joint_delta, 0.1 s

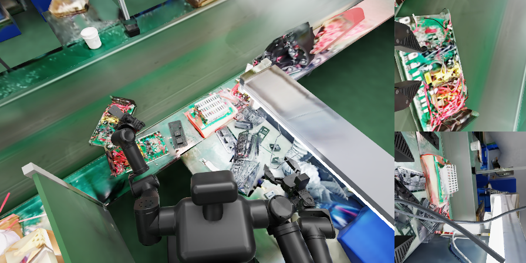R joints 88 -7 -53 -159 -52 -2 26, 265 -334 235, 93 27 -26, 27 -96 -4, 108. L joints -43 10 19 -89 54 65 80, 618 473 141, 41 55 -72, 81 -59 1, 47. Camera -132 48 1278, 49 -2 -87, -9 -100 -2

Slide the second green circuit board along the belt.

L486511513548482465492485
